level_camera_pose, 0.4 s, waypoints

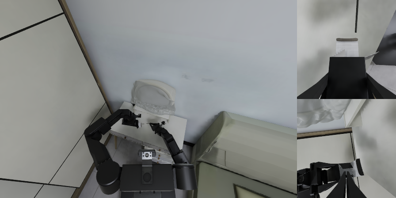R 15 1052 542, -71 22 67, 10 97 -21, 1. L -140 1044 556, 33 94 1, 6 -1 -100, 50. Camera 1206, 0 78 63, 100 1 0
R504763386429522567510597479001 L465761389533594501506499400050

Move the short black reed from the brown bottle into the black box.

R503762387429521567509597480000 L466762388518598499504498400047
